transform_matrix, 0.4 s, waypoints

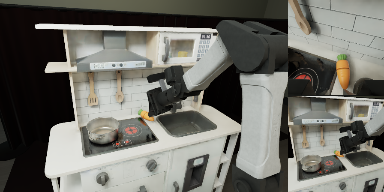R 458 41 59, 77 28 -58, 34 -94 0, 28. Camera -146 322 424, 86 -34 -39, -35 -94 4
matrix: 0.542 0.340 0.768 0.458 0.193 -0.940 0.280 0.041 0.818 -0.003 -0.575 0.059; gripper: 0.028

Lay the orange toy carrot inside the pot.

matrix: 0.535 0.388 0.750 0.468 0.216 -0.921 0.323 0.024 0.817 -0.010 -0.577 0.056; gripper: 0.027
